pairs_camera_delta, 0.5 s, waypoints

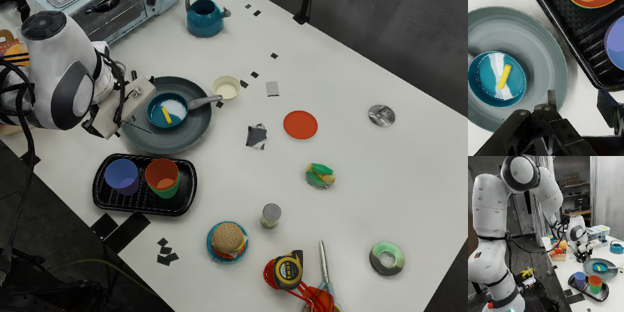R -256 -73 910, 10 37 92, -65 73 -23, 48. Camera 929, 1 -47 -88

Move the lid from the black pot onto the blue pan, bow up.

position x=-100 y=-170 z=+94 rotation rx=-6.4 ry=-7.6 rz=-2.2 grip=+1
